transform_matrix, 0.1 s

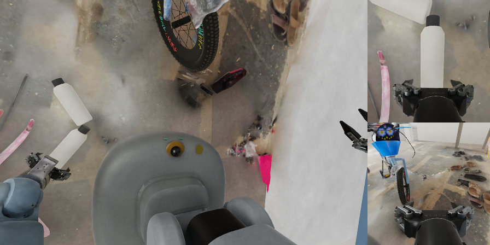R 293 -451 559, 75 31 -59, 37 -93 -3, 104. L 59 430 47, -1 1 -100, -62 -79 0, 104. Camera 298 200 836, -10 -37 -92, 4 -93 37
right matrix: 0.553 0.367 0.748 0.293 0.195 -0.930 0.312 -0.451 0.810 -0.027 -0.586 0.559; gripper: 0.104
left matrix: 0.786 -0.618 -0.014 0.059 -0.618 -0.786 0.007 0.430 -0.015 0.003 -1.000 0.047; gripper: 0.104

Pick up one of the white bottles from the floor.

left matrix: 0.788 -0.615 -0.015 0.059 -0.615 -0.788 0.007 0.430 -0.016 0.004 -1.000 0.036
